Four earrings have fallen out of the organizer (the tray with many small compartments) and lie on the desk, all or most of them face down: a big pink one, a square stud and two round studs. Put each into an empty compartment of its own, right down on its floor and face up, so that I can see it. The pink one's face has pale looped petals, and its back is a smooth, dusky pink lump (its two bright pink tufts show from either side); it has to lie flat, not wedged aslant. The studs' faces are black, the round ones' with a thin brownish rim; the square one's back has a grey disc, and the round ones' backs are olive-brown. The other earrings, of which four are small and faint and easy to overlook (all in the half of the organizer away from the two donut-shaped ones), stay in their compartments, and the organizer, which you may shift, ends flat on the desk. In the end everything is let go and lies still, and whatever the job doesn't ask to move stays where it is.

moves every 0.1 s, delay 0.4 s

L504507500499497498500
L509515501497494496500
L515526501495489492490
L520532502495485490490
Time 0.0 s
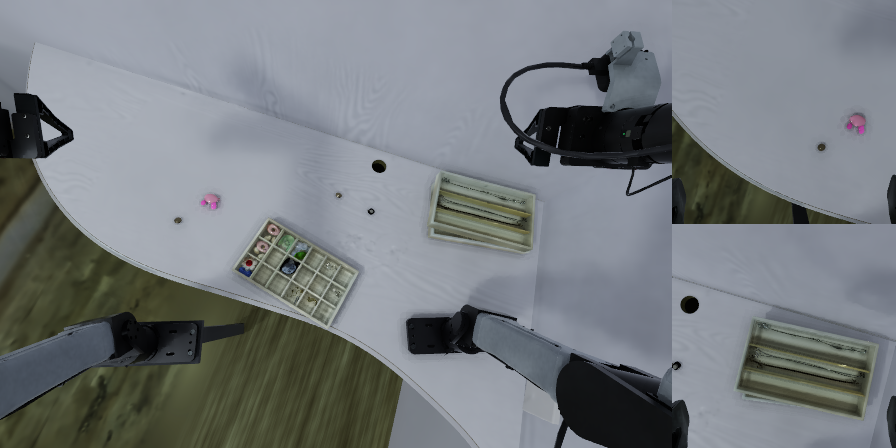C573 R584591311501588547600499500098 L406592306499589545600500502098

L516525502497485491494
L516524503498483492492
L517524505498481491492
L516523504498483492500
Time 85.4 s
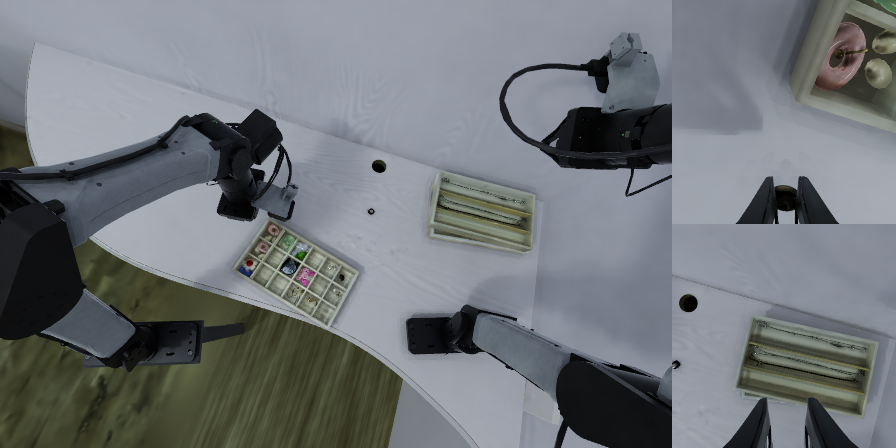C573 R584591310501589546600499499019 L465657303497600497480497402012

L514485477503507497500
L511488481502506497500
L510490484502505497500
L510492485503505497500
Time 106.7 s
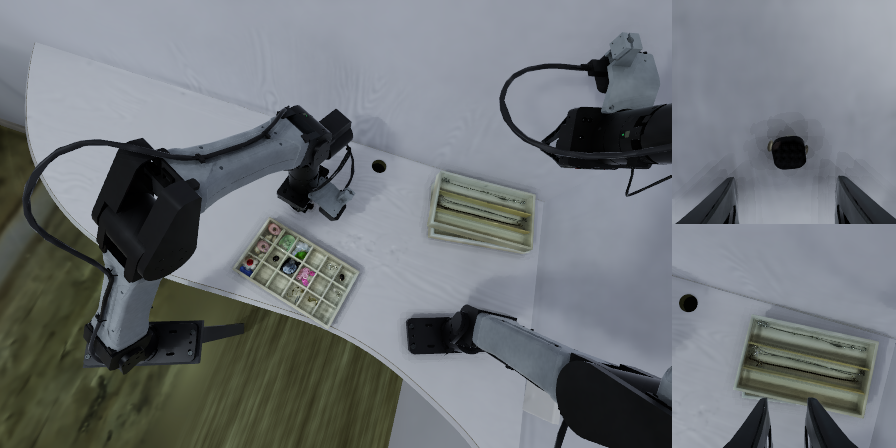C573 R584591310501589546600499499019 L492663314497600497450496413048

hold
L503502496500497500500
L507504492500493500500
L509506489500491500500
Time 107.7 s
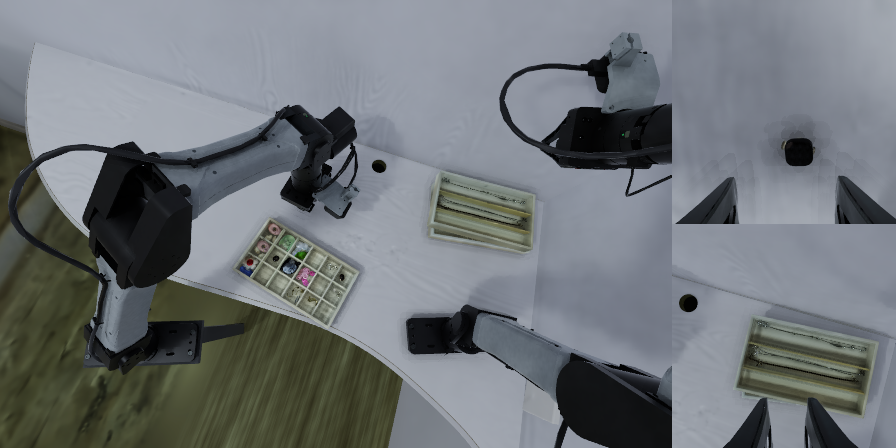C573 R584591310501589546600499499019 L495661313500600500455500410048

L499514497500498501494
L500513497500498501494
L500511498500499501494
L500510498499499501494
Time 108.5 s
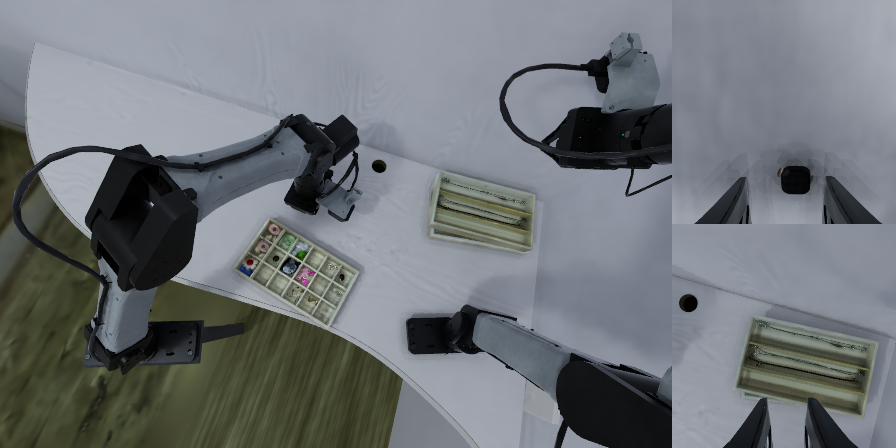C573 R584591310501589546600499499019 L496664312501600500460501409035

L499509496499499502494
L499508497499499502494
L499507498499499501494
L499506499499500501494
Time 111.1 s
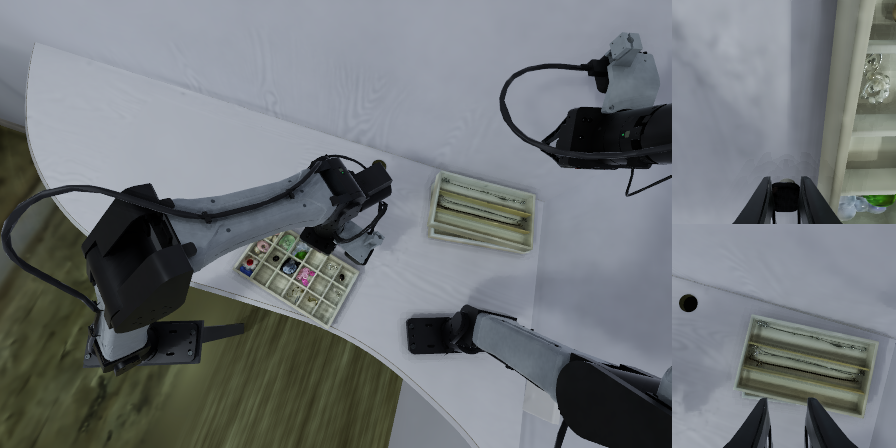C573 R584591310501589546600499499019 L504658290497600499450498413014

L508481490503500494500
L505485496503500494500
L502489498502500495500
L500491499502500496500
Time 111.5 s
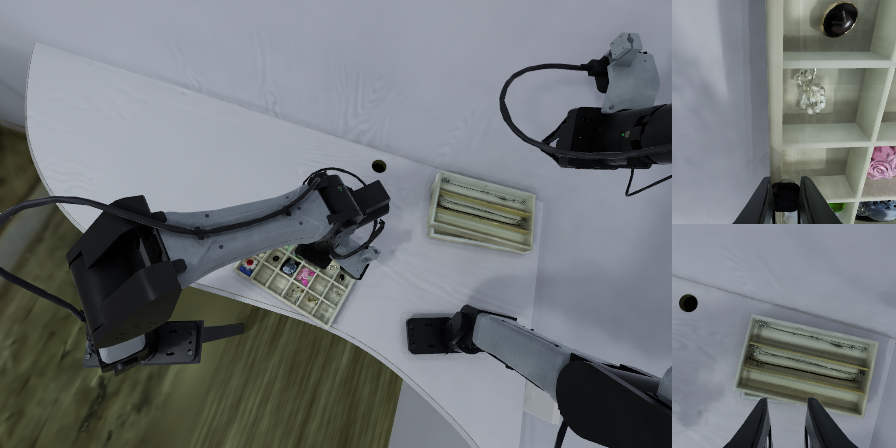C573 R584591310501589546600499499019 L502659283494600498450495413014

L501490499502500495500
L502489499502500494500
L502489499503501494500
L505487501503501494500
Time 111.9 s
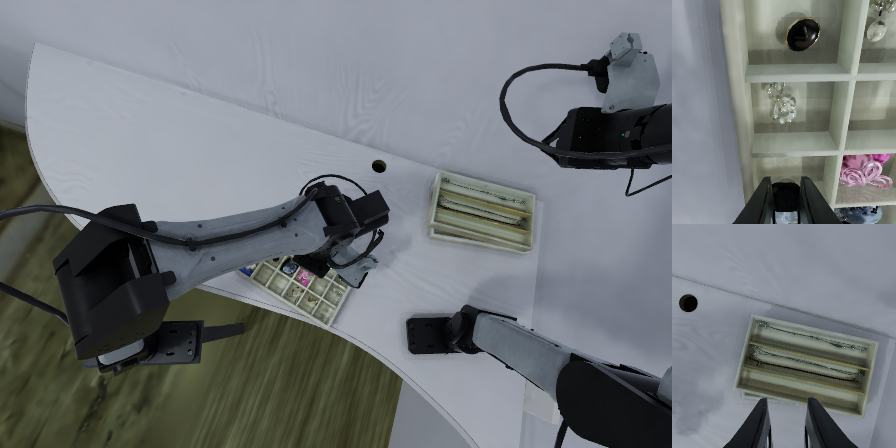C573 R584591310501589546600499499019 L501659280495600498450496414014

L507487502502501494500
L508486503502501495500
L507485502502501495500
L507485502502501495500
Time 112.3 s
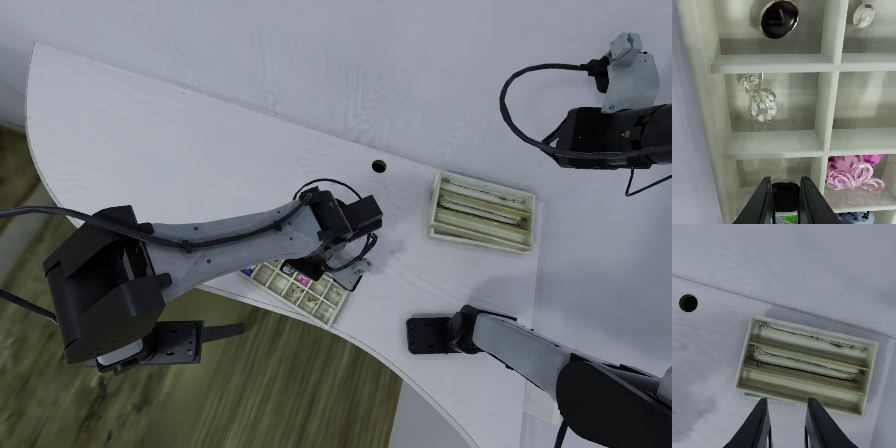C573 R584591310501589546600499499019 L498661279494600498450495414014

L507485502502501495500
L506487502502501496500
L505491501501500497500
L504495500
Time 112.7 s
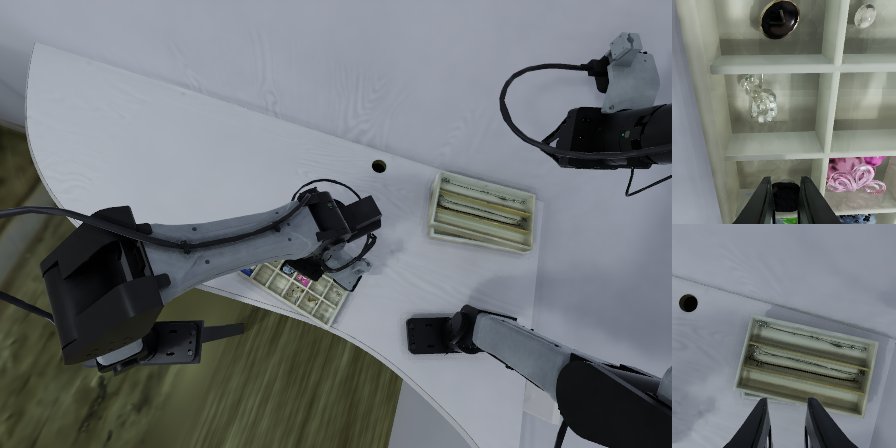C573 R584591310501589546600499499019 L499661279495600498450496414014

L503498500
L503498500
L503498500
L502499500
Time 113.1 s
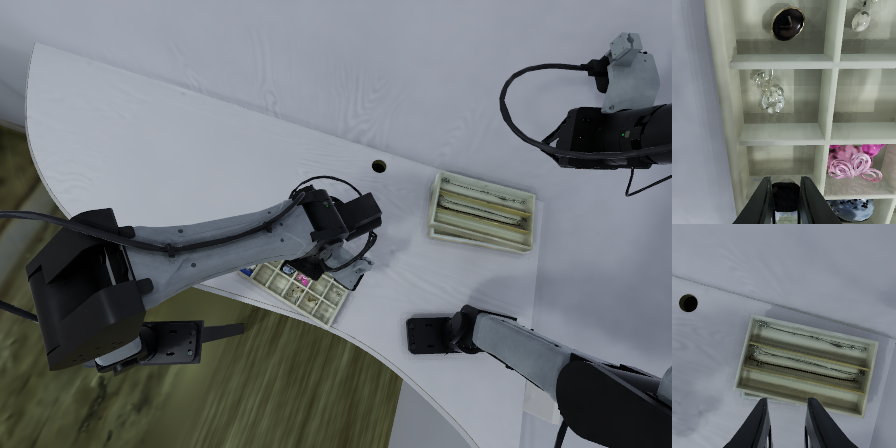C573 R584591310501589546600499499019 L499658279498600500450499414014

hold
hold
hold
L498506500
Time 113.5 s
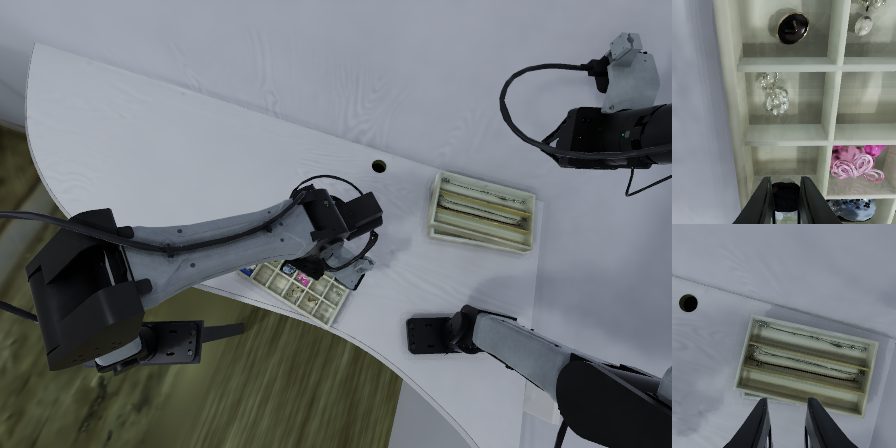C573 R584591310501589546600499499019 L500657279499600500450500414014

L497510500500501500500
L497514501
L496517500
L496515500
L497515500
L496516500
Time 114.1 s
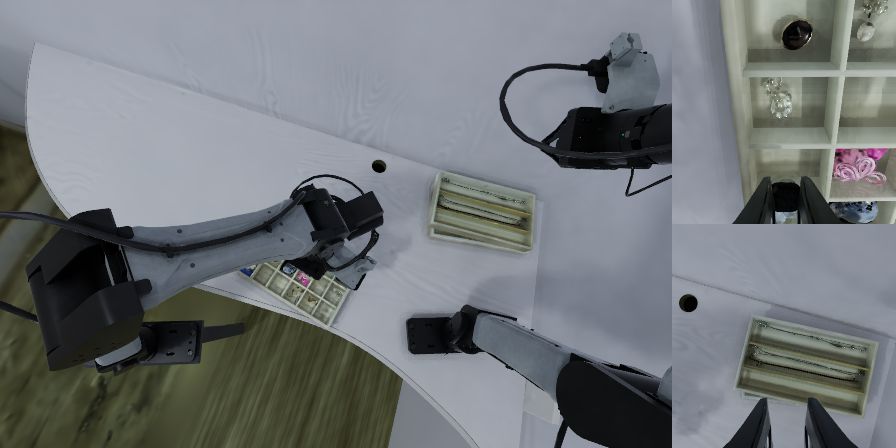C573 R584591310501589546600499499019 L501658279500600500450501414014

L495517499
L494519499499501503500
L495519499499501503500
L495518499498501503514
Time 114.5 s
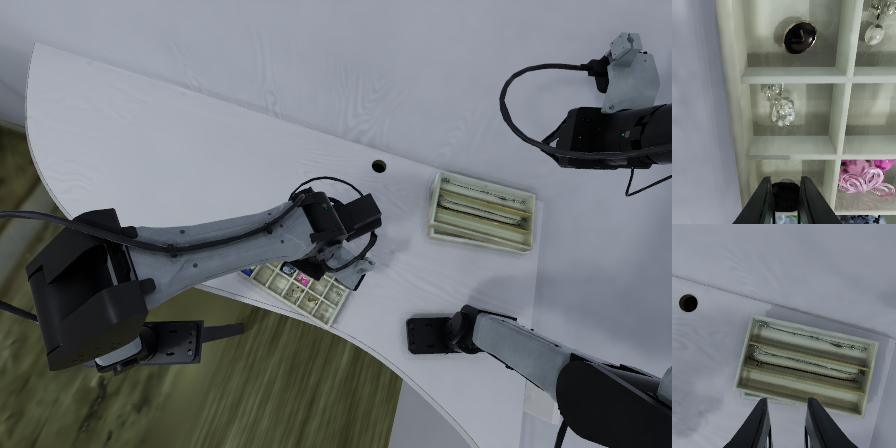C573 R584591310501589546600499499019 L501659280502600501449502414014

L493518499498501504507
L492518498498501504500
L492517498498500504500
L492516498498500504500
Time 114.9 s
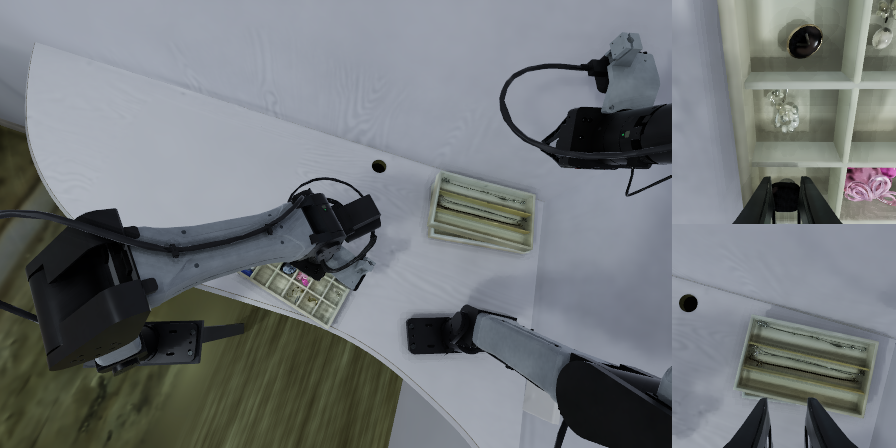C573 R584591310501589546600499499019 L502660280503600502449503414016

L492516498498500504500
L493514498498500504500
L496509499
L498505499
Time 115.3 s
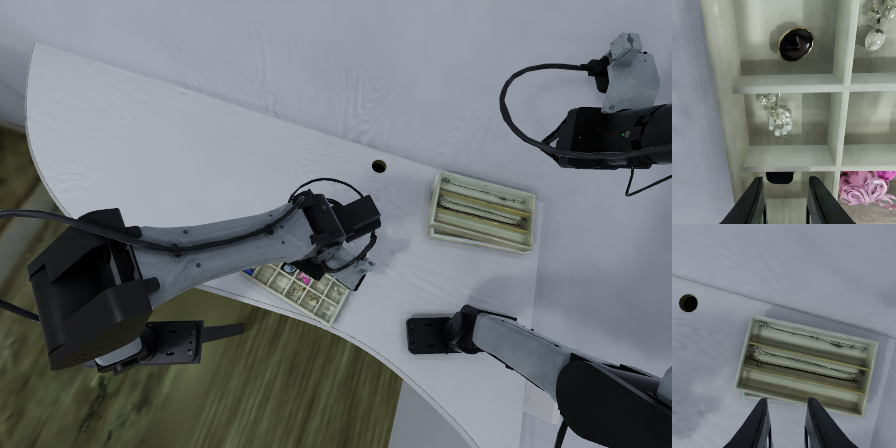C573 R584591310501589546600499499019 L502661280503600501449503414022

L498504499
L497504499
L497504499
L498503499
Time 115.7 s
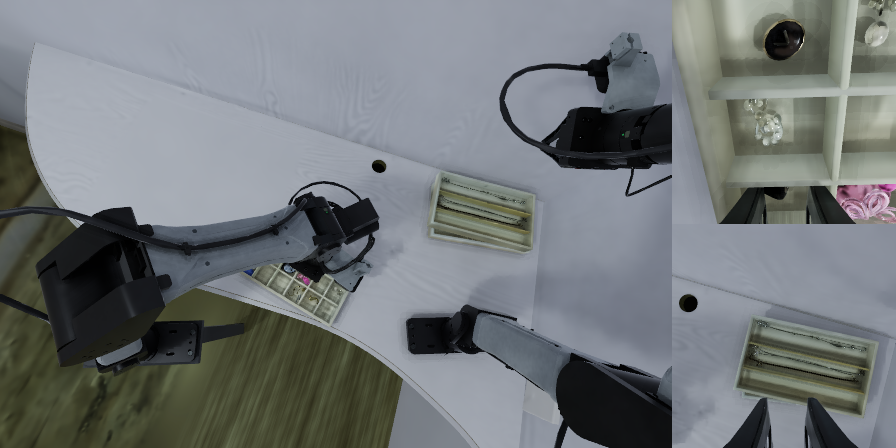C573 R584591310501589546600499499019 L501664279501600500449501414022

L498503499
L497503499
L497500499
L498497499
L498494499
L498491499
L497486499
L498482499
L500474501
L502468502
L503471502
L503476501502500497500
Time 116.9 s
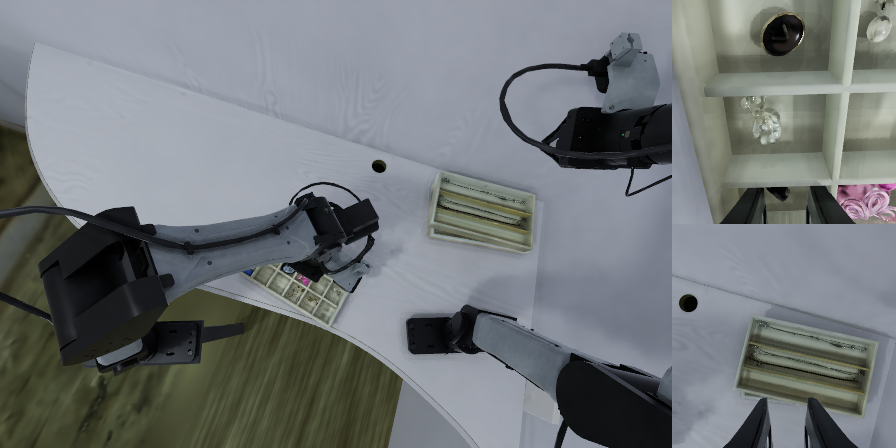C573 R584591310501589546600499499019 L500664279499600499448499414022

L503480501502500497500
L503481502502500497500
L503480503502500496500
L504480503503500496500
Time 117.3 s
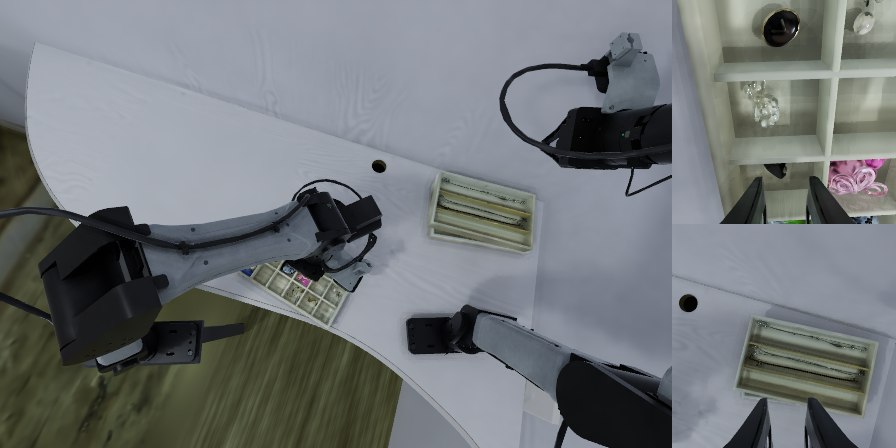C573 R584591310501589546600499499019 L499661279497600498448497414022

L505481503503500496500
L506484503503500496500
L503491503
hold
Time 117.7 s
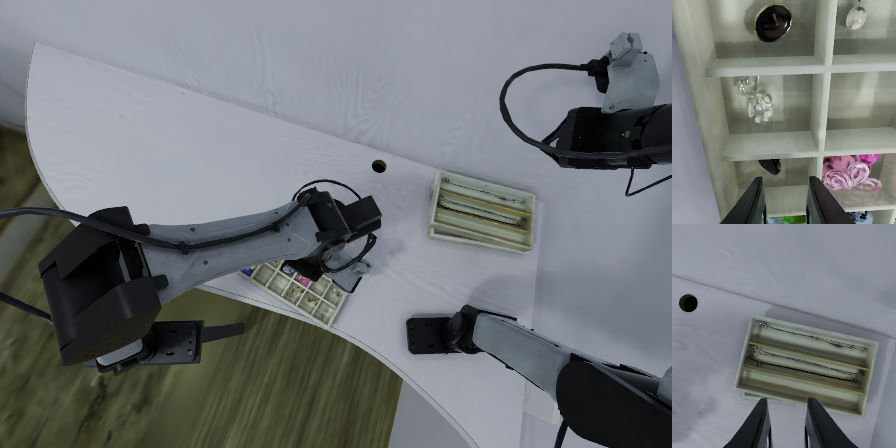C573 R584591310501589546600499499019 L499660278496600498448496414022

L499502500
L499503500
L499503501
L499503501
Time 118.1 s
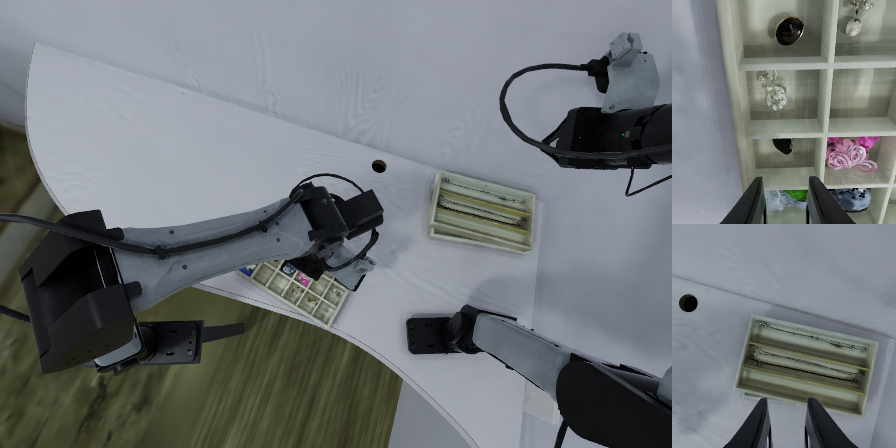C573 R584591310501589546600499499019 L500655279500600500448500414022

L499502501
L499503500
L499502500
L499502500
L499502500
L500502500
L500502499
L500502499
L500502500
L499502500
L499502500
L502504503499500500495
L505505506500500500495
L506508506499500500494
L507510507500500500494
L507509507500500499494
L507508507501500498495
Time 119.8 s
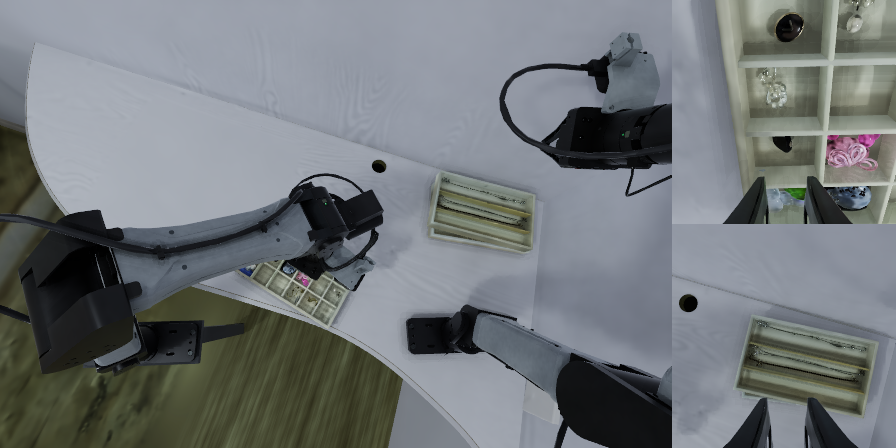C573 R584591310501589546600499499019 L500655279500600500448500414019

L506506506501500498495
L505507505501500498495
L502510504500500499495
L501510503
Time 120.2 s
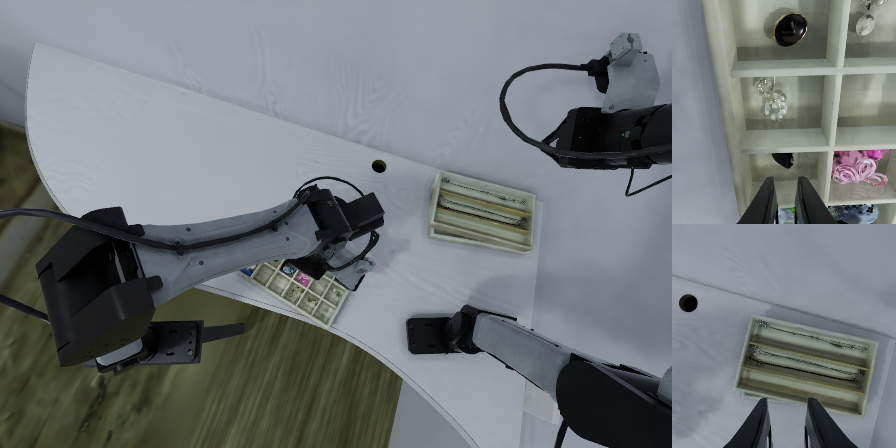C573 R584591310501589546600499499019 L500659279498600499448498414010

L499510502
L500509502
L499508502499500500507
L499506502
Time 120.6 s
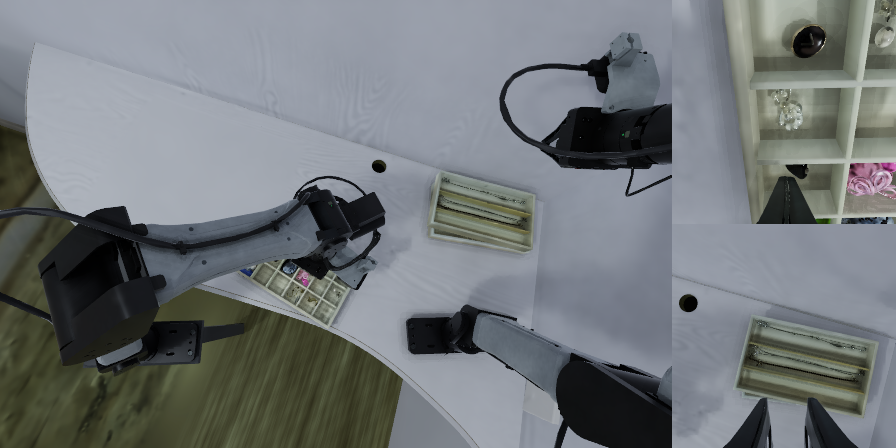C573 R584591310501589546600499499019 L502660280500600501448501414000

L499506502
L499505502
L499505502
L499504501
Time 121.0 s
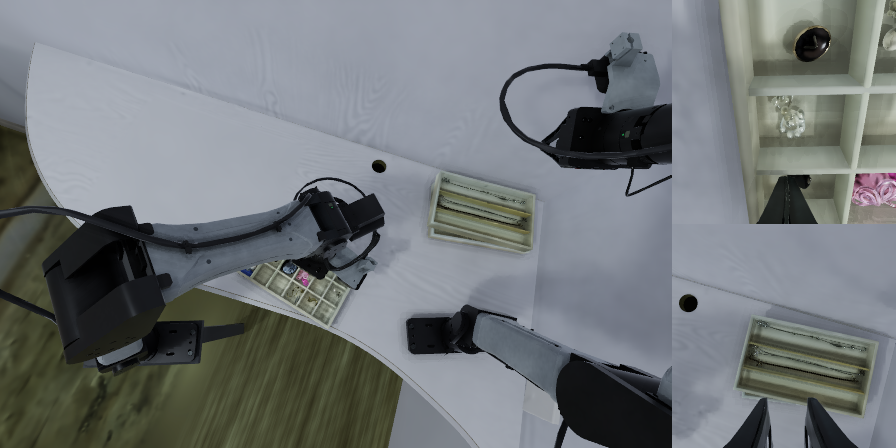C573 R584591310501589546600499499019 L502661280500600501448501414000

L500502500
hold
hold
hold
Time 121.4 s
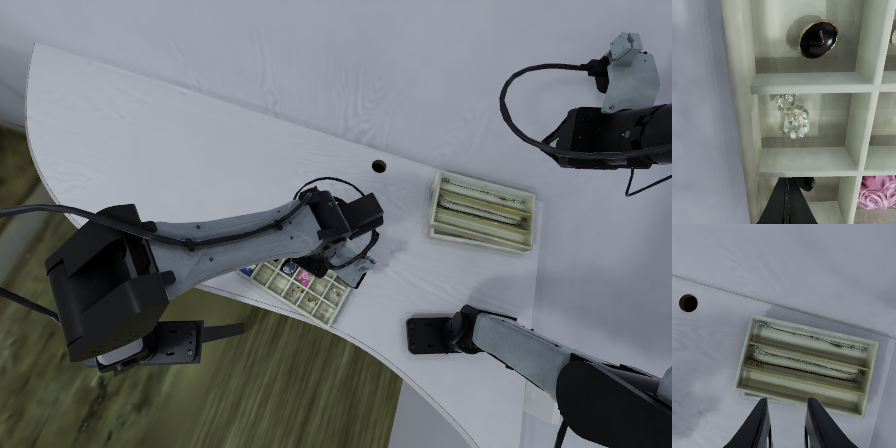C573 R584591310501589546600499499019 L502662281500600500449500414000

L500500497
L499499496
L498499495
L498498494
L499496494
L500494494
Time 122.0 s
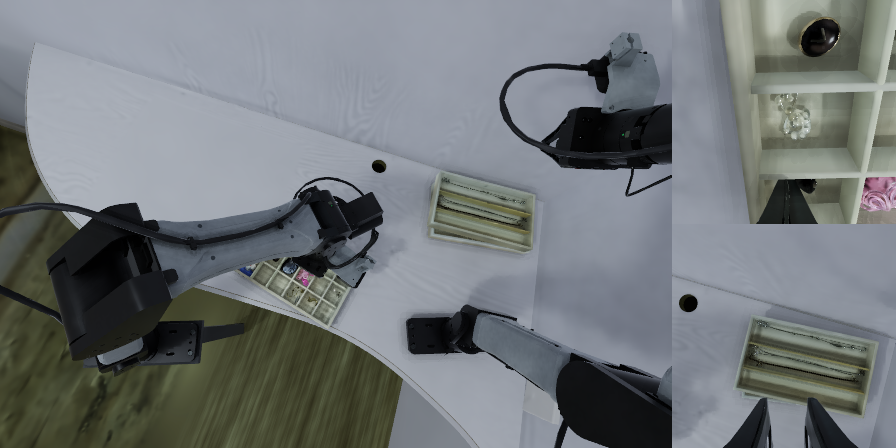C573 R584591310501589546600499499019 L502663281500600500448500414000

L501492495
L502490496
L503487496502500497500
L502484496
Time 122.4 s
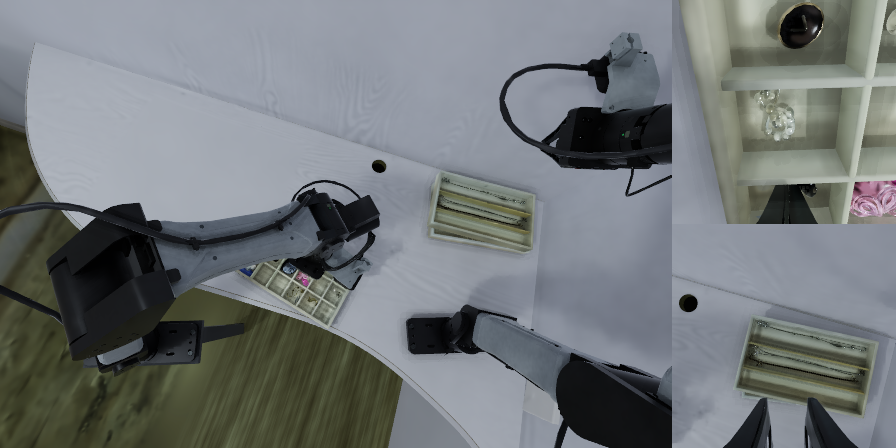C573 R584591310501589546600499499019 L500664280498600499448498414000

L502480496
L503476497
L503470497
L503466497
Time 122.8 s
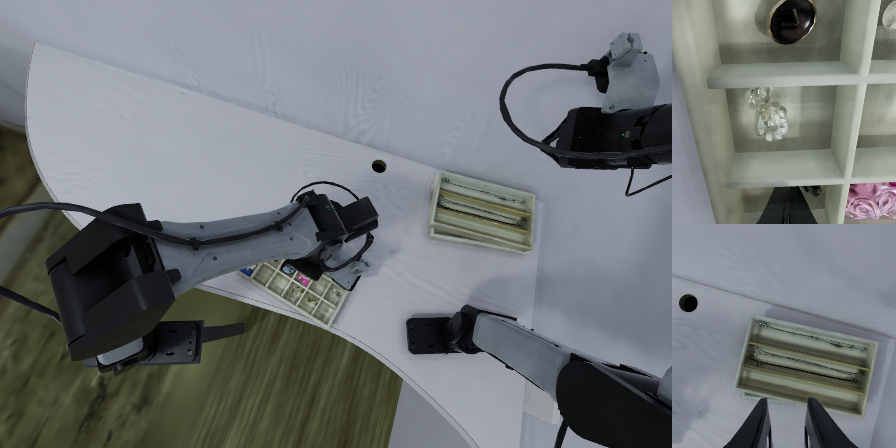C573 R584591310501589546600499499019 L499665280497600499448497414000

L505468498
L505473498502499497500
L503479498
L503482497
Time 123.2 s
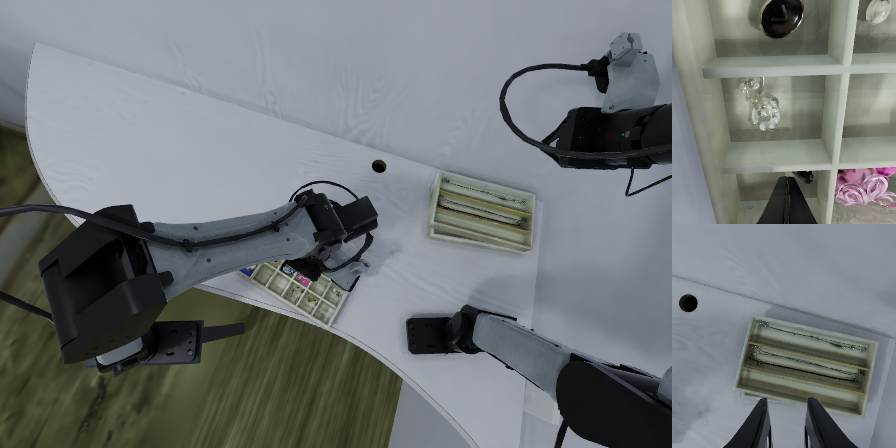C573 R584591310501589546600499499019 L499663279497600499448497415000

L504482498
L505482498502500497500
L505484499502500497500
L504489500
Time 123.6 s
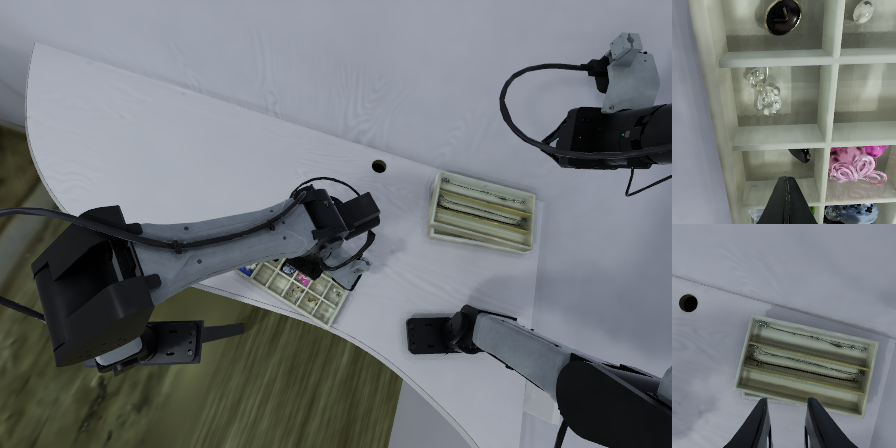C573 R584591310501589546600499499019 L499660279497600499448497415000

L501496500
hold
L499502500
L499502500
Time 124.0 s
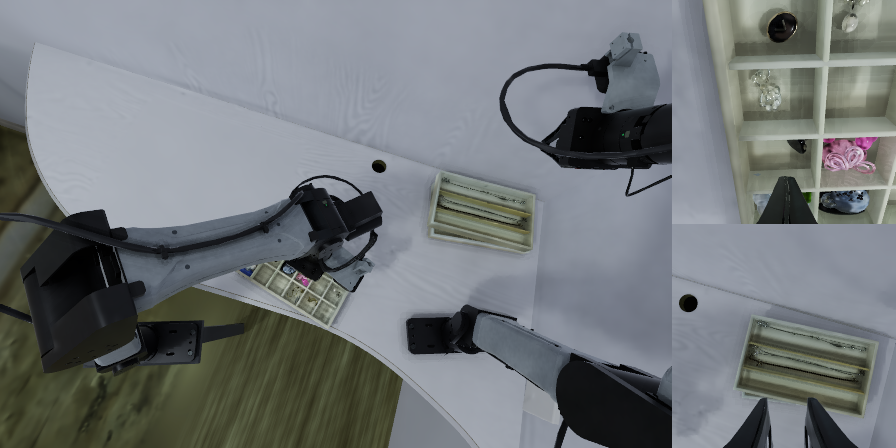C573 R584591310501589546600499499019 L500656279500600500448500415000

L499502500
L500502500
L500502500
L500502500
L500502500
L499502500
L499502500
L499502501
L499502501
L500502501
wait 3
L499505498
L498508495
L497511494
L498510494
L501507497
L502506499
